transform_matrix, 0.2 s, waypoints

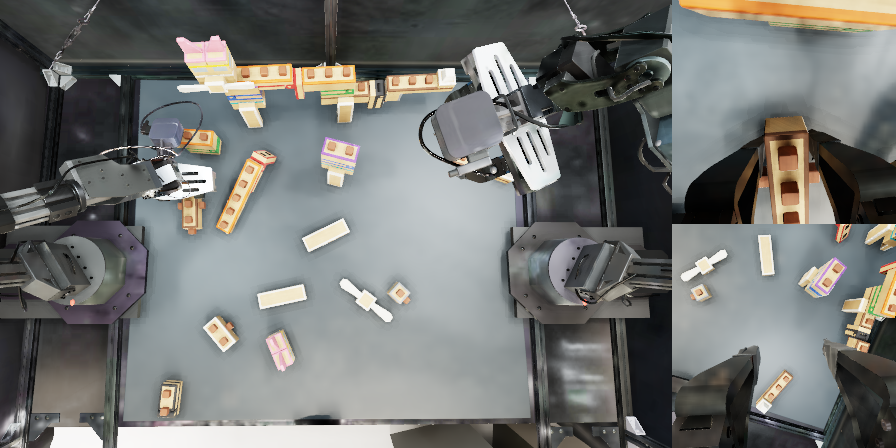R 145 -150 373, -7 39 -92, 92 39 9, 48. L 164 285 22, 17 1 -99, 6 -100 0, 31. Camera 0 0 850, 11 -2 -99, 0 -100 2
right matrix: -0.396 0.915 -0.074 0.145 0.835 0.392 0.386 -0.150 0.382 0.091 -0.919 0.373; gripper: 0.048
left matrix: 0.984 0.060 0.167 0.164 0.058 -0.998 0.013 0.285 0.167 -0.003 -0.986 0.022; gripper: 0.031

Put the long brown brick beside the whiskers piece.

right matrix: -0.397 0.915 -0.074 0.145 0.834 0.394 0.386 -0.150 0.382 0.091 -0.919 0.373; gripper: 0.049
left matrix: 0.982 0.077 0.174 0.159 0.080 -0.997 -0.008 0.267 0.173 0.021 -0.985 0.049; gripper: 0.000
